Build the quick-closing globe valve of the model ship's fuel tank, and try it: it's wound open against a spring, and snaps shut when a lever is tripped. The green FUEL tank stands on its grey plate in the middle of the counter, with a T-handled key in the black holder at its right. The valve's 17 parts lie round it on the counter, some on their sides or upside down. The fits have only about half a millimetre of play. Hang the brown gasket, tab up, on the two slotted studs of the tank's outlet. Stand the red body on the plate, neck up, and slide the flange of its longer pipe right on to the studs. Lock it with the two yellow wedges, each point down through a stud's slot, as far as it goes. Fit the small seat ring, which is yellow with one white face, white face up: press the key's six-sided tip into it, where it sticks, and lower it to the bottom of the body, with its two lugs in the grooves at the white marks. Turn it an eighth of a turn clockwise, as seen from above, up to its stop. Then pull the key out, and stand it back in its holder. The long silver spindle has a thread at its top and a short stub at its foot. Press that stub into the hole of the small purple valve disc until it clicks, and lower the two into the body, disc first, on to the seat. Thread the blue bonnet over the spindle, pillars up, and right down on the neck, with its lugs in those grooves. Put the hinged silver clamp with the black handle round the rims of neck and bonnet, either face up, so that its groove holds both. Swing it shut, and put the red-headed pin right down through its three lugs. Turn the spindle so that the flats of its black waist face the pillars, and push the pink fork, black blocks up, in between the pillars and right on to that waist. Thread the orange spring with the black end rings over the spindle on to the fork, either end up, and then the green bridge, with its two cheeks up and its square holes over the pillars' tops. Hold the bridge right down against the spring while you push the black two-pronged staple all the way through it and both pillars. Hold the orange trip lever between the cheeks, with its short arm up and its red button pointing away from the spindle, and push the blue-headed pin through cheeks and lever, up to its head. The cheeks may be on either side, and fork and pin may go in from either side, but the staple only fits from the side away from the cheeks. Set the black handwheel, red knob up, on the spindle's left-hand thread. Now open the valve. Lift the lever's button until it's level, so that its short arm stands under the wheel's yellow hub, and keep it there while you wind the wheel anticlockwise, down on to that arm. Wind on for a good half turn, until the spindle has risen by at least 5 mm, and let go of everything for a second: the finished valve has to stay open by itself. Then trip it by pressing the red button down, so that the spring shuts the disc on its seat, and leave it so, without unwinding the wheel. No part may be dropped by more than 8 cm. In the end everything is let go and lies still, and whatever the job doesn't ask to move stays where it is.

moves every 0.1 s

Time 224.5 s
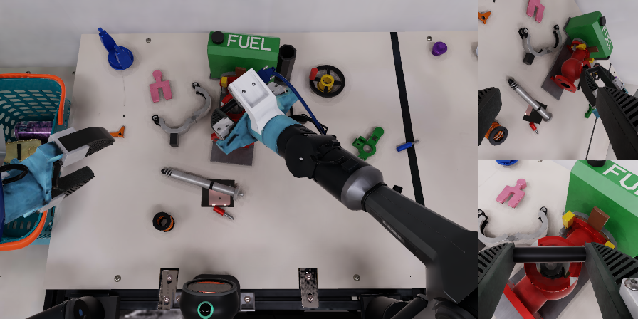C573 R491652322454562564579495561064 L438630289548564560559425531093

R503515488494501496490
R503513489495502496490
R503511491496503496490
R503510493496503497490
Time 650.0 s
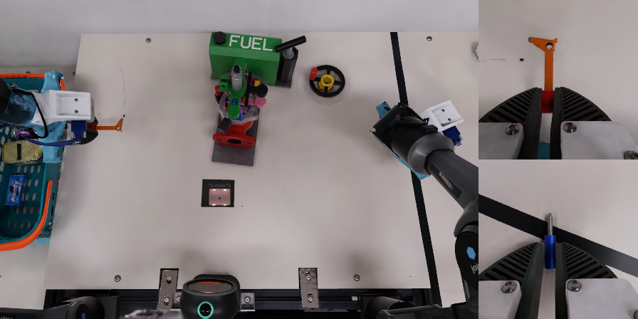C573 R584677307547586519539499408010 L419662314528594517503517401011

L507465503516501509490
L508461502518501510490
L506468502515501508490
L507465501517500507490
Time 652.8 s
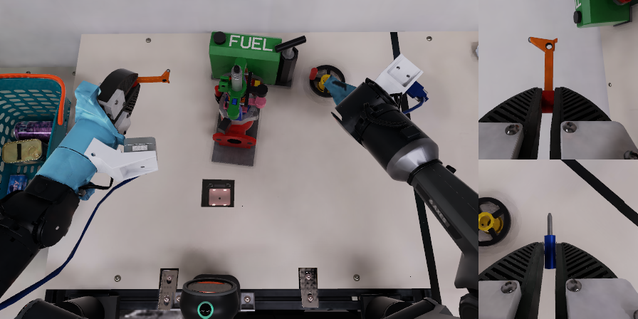C573 R553653317533586540571505430010 L452620319531527591483596478011

R466475501503490503492 L515488517512503495490
R464474499503489503492 L522490516512506494490
R459471498503487504491 L527491516512509492490
R466475499503490504491 L523490512510508493490
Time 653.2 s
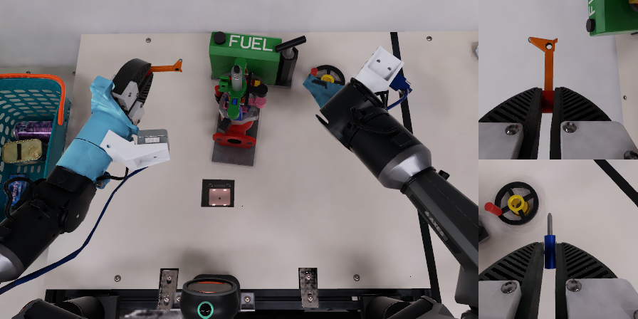C573 R543647317526586544579508439010 L458621324537517591486598487011

R466475497503489504492 L522491507509508493490
R463474494503488503492 L521492505508508493490
R459471493503486504492 L523494505507509492490
R467475494503489504491 L518493504506508494490
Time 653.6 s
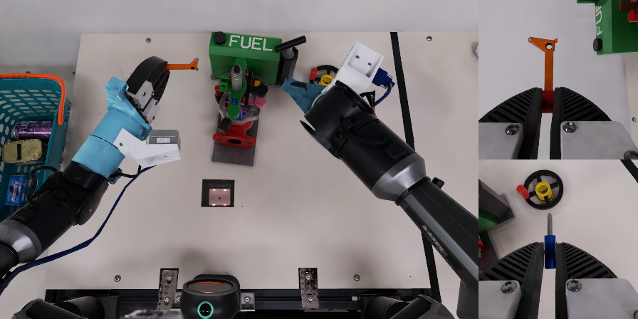C573 R533642315519586548585510449010 L464622325545510589491599493011

R467475492503489504492 L515492502506507495490
R464473490503488504492 L513492501505506495490
R459470488503486504491 L513493501505505494490
R467474490503489504491 L510492501504504495490
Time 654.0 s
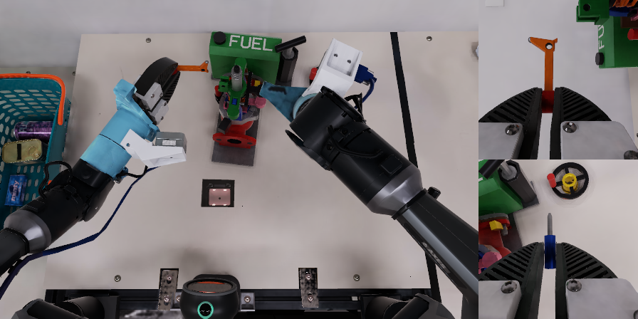C573 R522637313511585551591513460010 L467623326550506587494600496011

R468475488502489504491 L510493500504504495490
R466474484502488504491 L511493500504505495490
R462471482502486504491 L512495499503505495490
R469475485502488504491 L510494499503504496490
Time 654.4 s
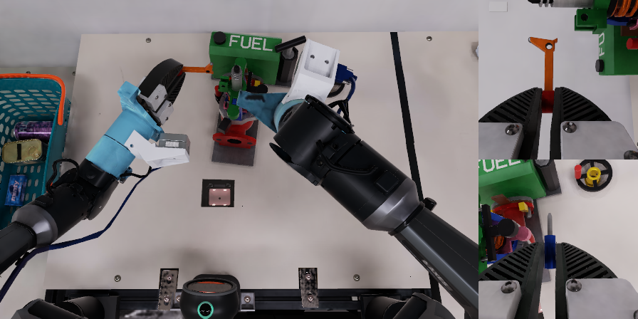C573 R513631309503585553595515472010 L469624326552504585497600498011

R472477486502489504491 L510495499503504496490
R473480486502490504491 L510495499503504496490
R474480487501491504491 L511495499503504496490
R476481488501491504491 L510495499503503497490
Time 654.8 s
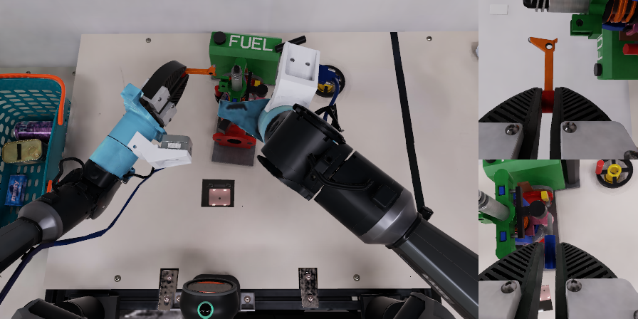C573 R505628306496584553597516481010 L471626326554502584498600498011

R480483490501493503491 L510494499503503497490
R485490494500495502491 L509494499503503497490
R488494497500497501491 L507495500503502498490
R489498500 L507495500503501498490
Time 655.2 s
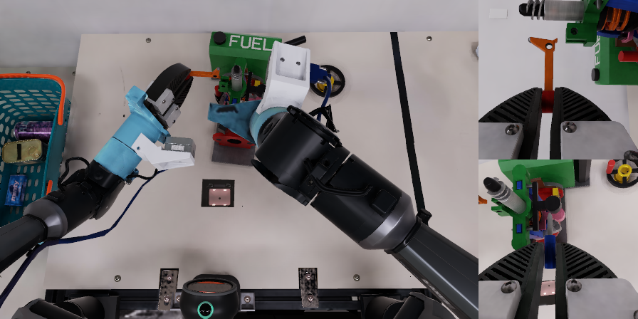C573 R502626305494584553597517485010 L472627325555502583499600498011

R489501501 L507495500503501498490
R489501502499498500491 L506495501503501498490
R489500502 L505494502503501497490
R490498501 L504493501503501497490
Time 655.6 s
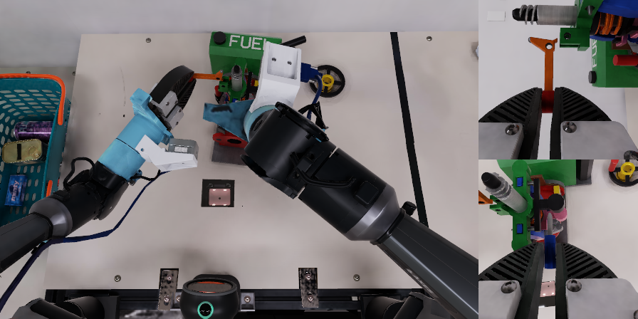C573 R501628306495585552598515485010 L473628325555502583499600498011

R492496499 L504492501503501497490
R493495499 L504491501503501498490
R493494499 L503491501503501498490
R493494499 L503491501502501498490
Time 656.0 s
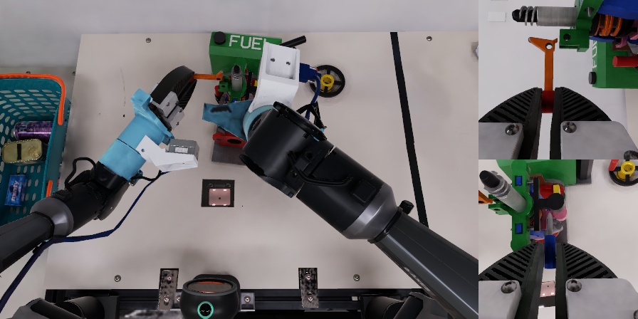C573 R501629306495585552598515485010 L473628325556501583499600499011

R493494499 L503491501
R494495499 L503493501
R495497499 L502494501
R497498499 L501495501
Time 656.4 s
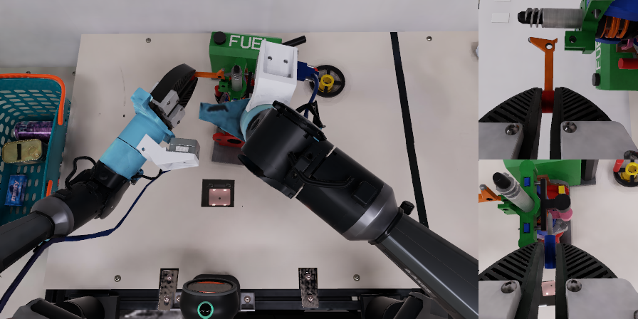C573 R499627305493585552598517486010 L474627325556500583500600500011

L500497501
hold
hold
hold
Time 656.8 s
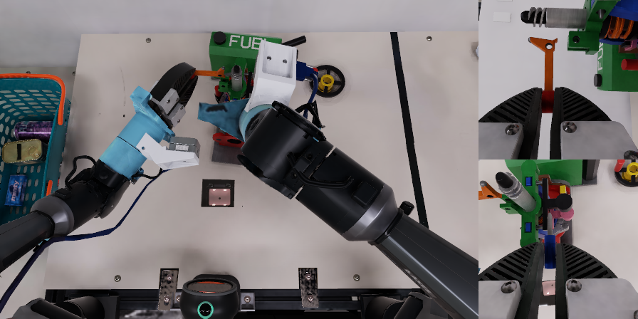C573 R499627305493585552598517487010 L474627325556500583501600500011

hold
L501502500501502501490
L503505501501503501490
L504507502501505501490
L504509502501505501490
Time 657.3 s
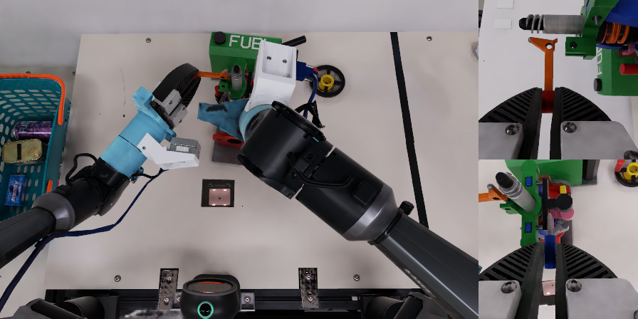C573 R499627305493585552598517487010 L476627325559499580500600501011

L501507502
L501504501
L500502501
L499502501
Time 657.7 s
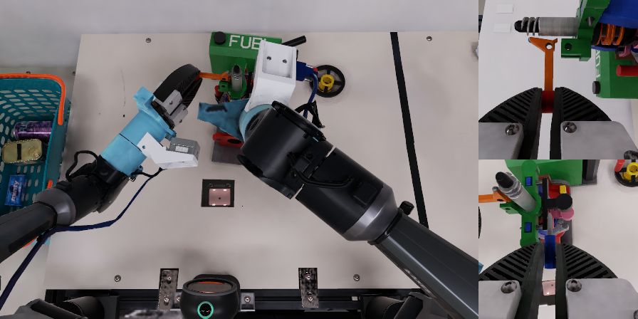C573 R499627305493585552598517486010 L476628325561498579500600502011

L499503501
L499503501
L499503501
L500502500
hold
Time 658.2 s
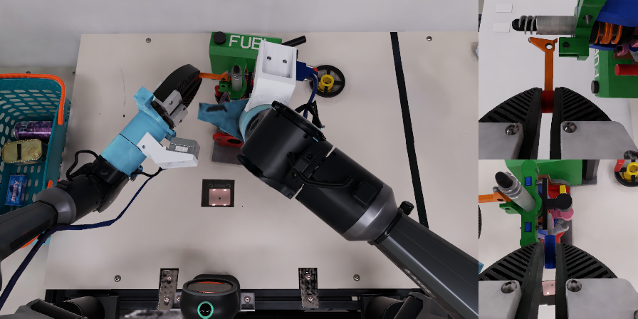C573 R499627305493585552598517486010 L476629326561499579500600502011

hold
hold
hold
L499501500
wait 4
L500501500499499501490
L500501500499499502490
L500503500
L499503501
L499503500
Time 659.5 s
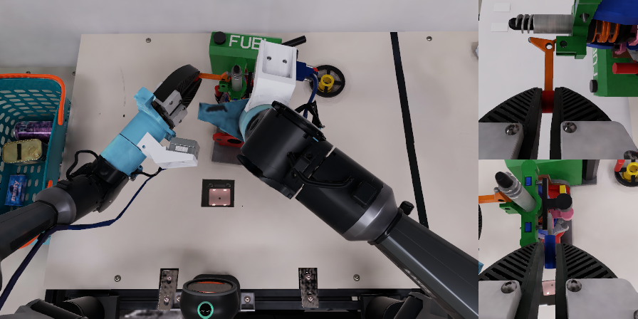C573 R499627305493585552598517486010 L476629326561499579499600501011

L499504501
L499505501
L499507501
L498507501
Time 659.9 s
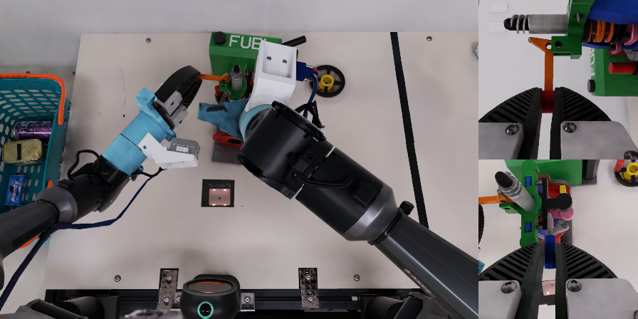C573 R499627305493585552598517486010 L476631326561500579498600501011

L498506500
L498505500
L499505500
L499504500
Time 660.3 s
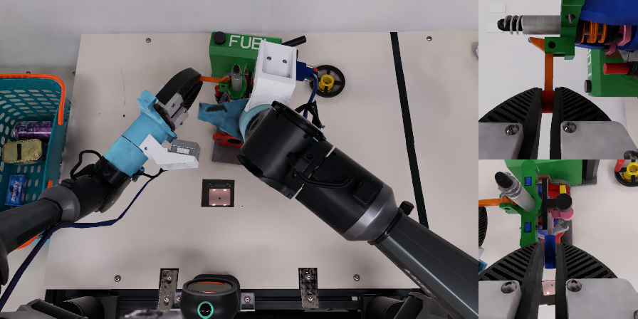C573 R499627305493585552598517486010 L476632326561500579498600501011

L499503500
L498501501
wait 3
R494501501
R487501503499500501491
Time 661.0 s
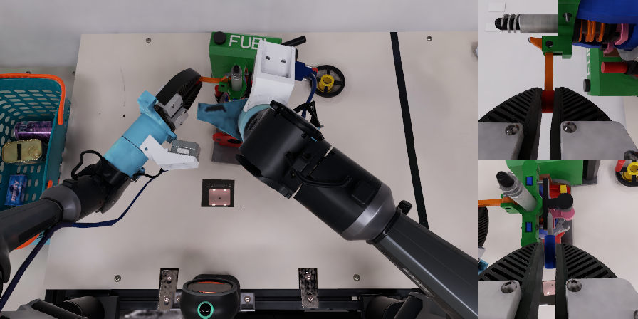C573 R498627306493585552598517487010 L475632326561500579498600501011

R483501504
R482501504498500501491
R482501503498501502491
R482501503
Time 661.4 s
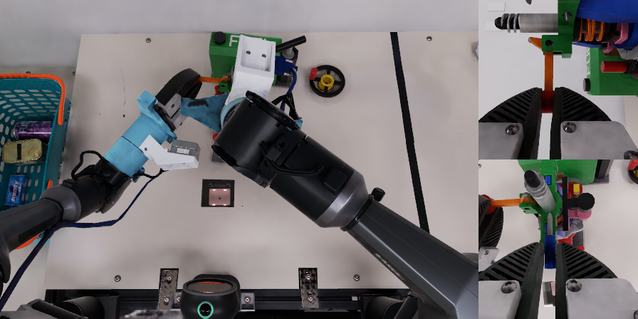C573 R492628307492586551598517487010 L475632326560500580498600501011

R483502503
R485502502498501501491
R488502502
R491503502
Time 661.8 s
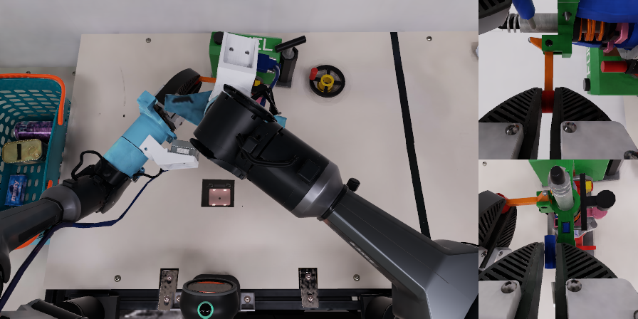C573 R487628308491586550597518486010 L475632326560500580498600501011

R494505502
R496506502
R497506503
R496506504
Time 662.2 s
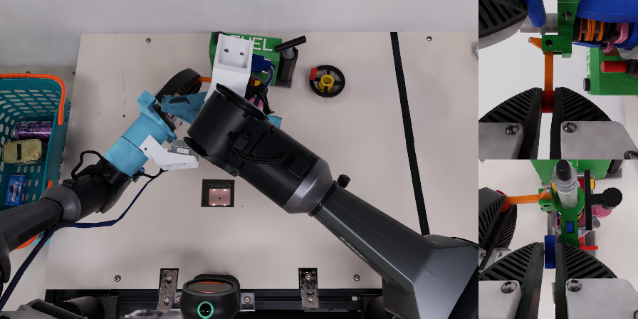C573 R486630309492587549598516486010 L475632326560500580498600501011

R496504503
R497502503
R498501502
R499501502
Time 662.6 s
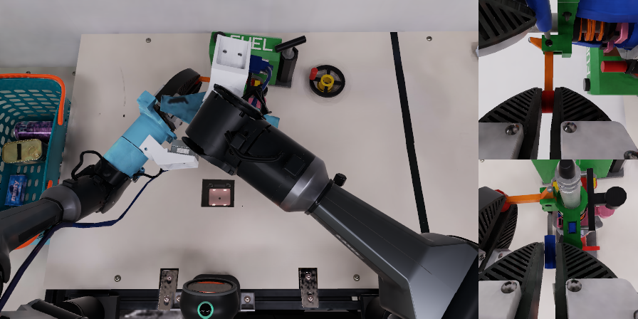C573 R485631309492587549598517486010 L475632326560500580498600501011

R499500502
R499501501
R499501501
hold
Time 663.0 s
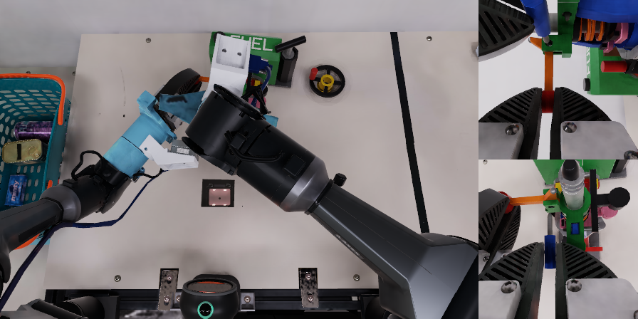C573 R485631309491586550597518486010 L475632326560500580498600501011

hold
hold
hold
hold
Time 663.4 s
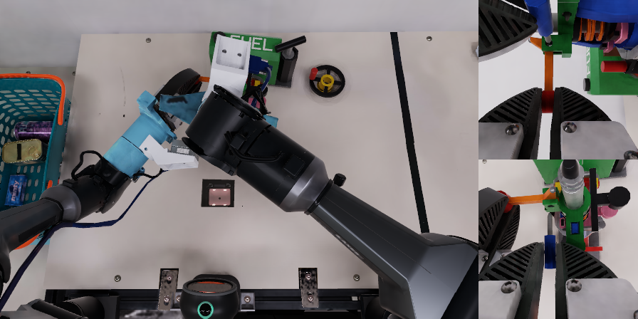C573 R485631309491586549597518486010 L475632326560500580498600501011

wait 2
R501500501502500500491
R501501503504500499491
R502500503504500499491
R502497503504500499491
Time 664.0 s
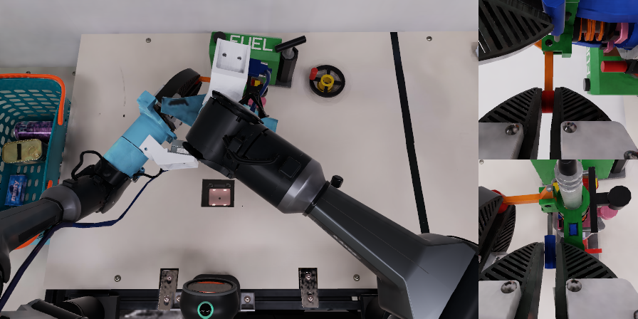C573 R485633310492586551597517486010 L475632326560500580498600501011

R501495501
R501494501
R501494501
R501494501
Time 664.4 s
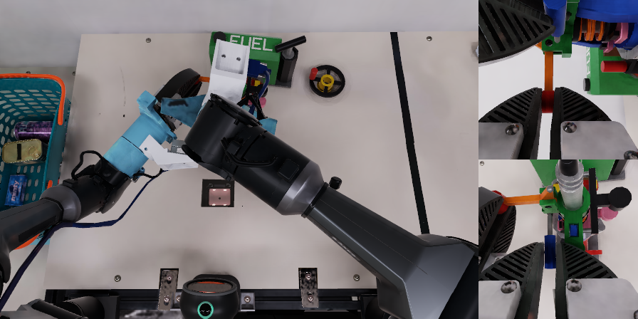C573 R485633310493585552598517486010 L475633326560500580498600501011

R501494500
R501495500
R500497500
hold
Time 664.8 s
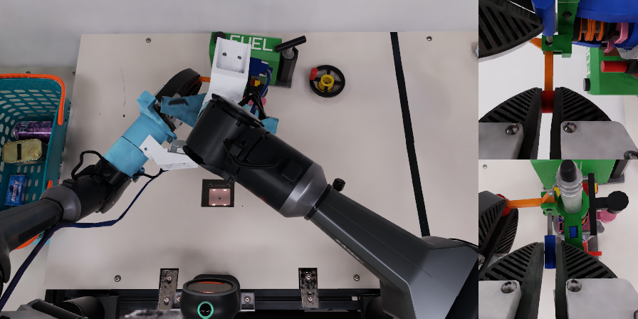C573 R485632310492585553598517486010 L475633326560500580498600501011

hold
hold
hold
R500499500
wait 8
R500501500499499501491
R501501501
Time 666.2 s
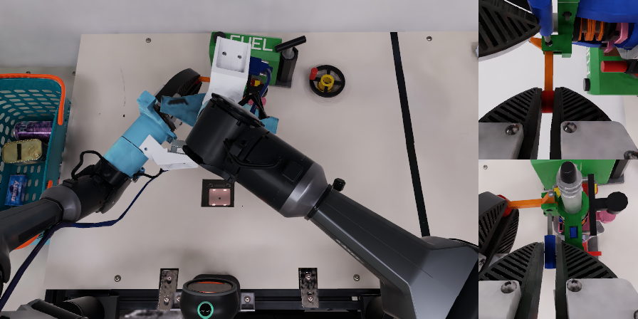C573 R485632310492585553598517487010 L475633326560500580498600501011

R501500502
R500500503
R501500504
R501499505
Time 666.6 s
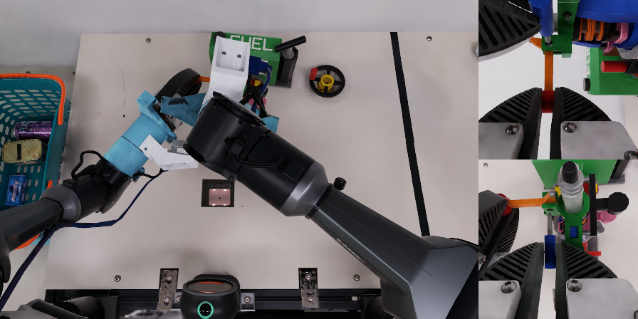C573 R485632310492585552598517488010 L475633326560500580498600501011

R500500505
R500500505
R500502505
R500503505
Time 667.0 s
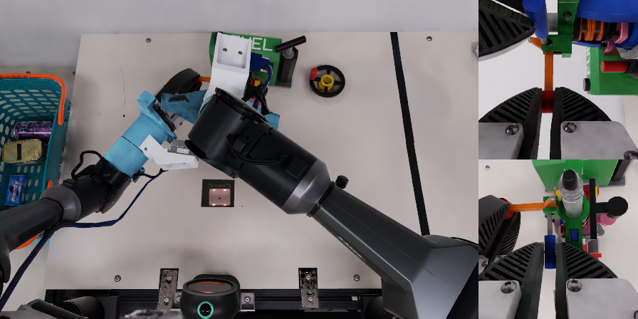C573 R485631311491585553598518488010 L475632326560500580498600501011

R500503505
R501503506
R501504505
R501503505
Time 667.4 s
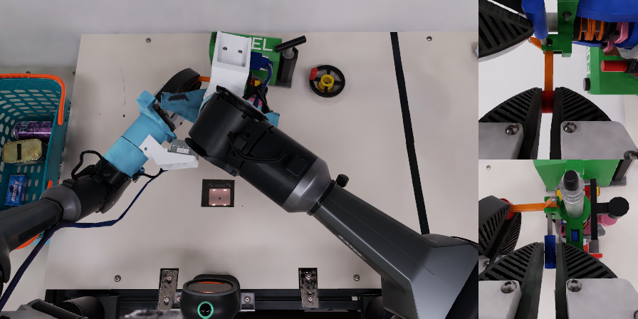C573 R485631311491585552598518488010 L475632326560500580498600501011

R501504505
R501504505
R501503505
R501502504
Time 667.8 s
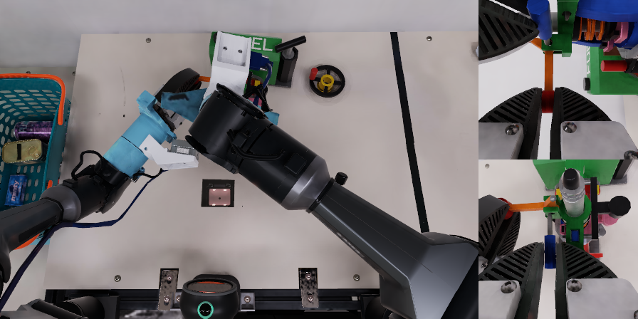C573 R485631312491585552598518487010 L475633326560500580498600501011

R501501504
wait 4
R500499500
R500500501
R500500502
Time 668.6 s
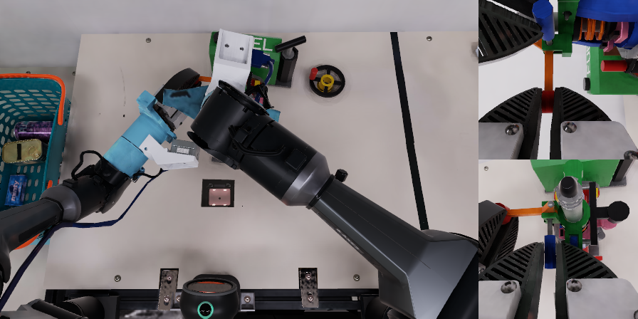C573 R486632313491585552598518487010 L475633326560500580498600501011

R500500503501501500491
R500500504
R500500505
R501500505500502501491
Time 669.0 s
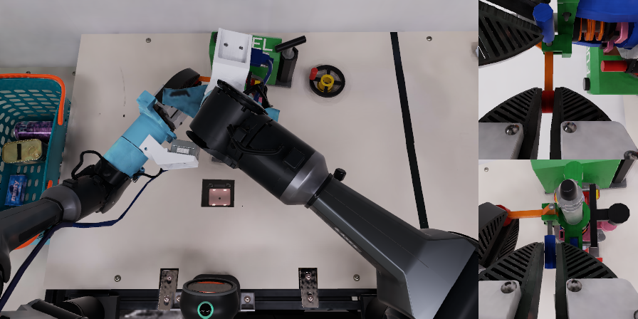C573 R485632313491585552598518487010 L475633326560500580498600501011

R501500506
R501499506
R502499506
R501500503
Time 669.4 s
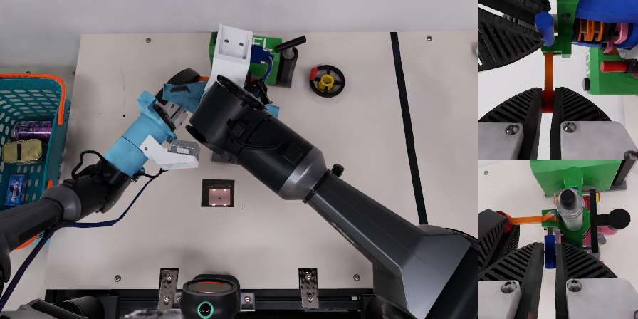C573 R486632315492585553597518486010 L475633326560500580498600501011

hold
hold
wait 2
R501500503
R501499504
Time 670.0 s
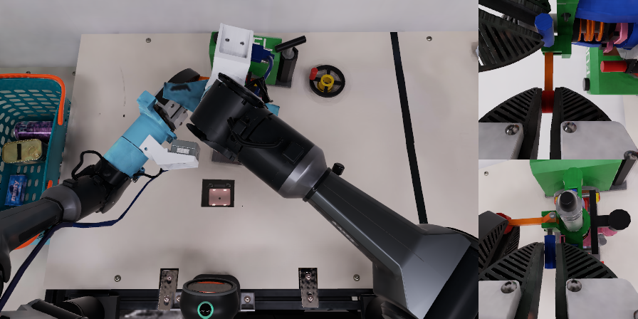C573 R486632315491585552597519486010 L475633326560500580498600501011

R501499505
R501500505
R501499504
R501499504
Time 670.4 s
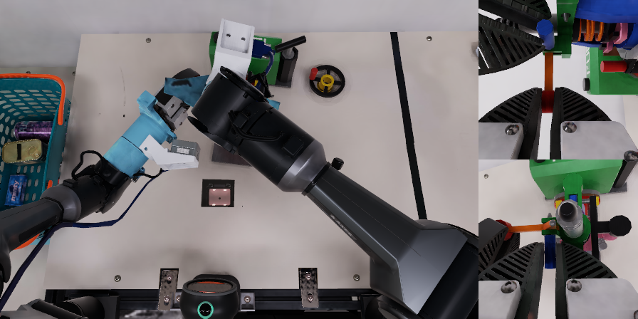C573 R486632317491585552597519485010 L475633326560500580498600501011

R501499503
R501499503
R501500503
R501500503
R501499503
R501500503
R501500502
R501500502
R501499502
R500500502
R500500502
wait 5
R500500500500500499514
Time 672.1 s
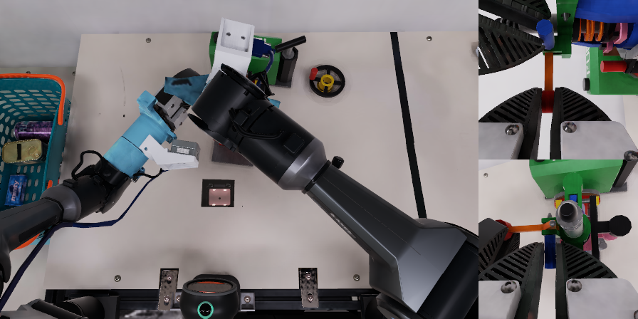C573 R486632317491585552597519486011 L475633326560500580498600501011

R500499498500500499509
R500499498500500499506
R498500492
R498500492
R498500492
R498500492
R499501492
R499501492
R499501493
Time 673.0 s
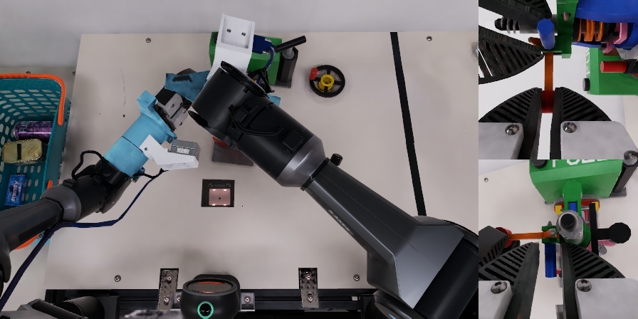C573 R486632319492584553597518485019 L475633326560500580498600501011

R500501494
R500500495
R500500496
R499499497
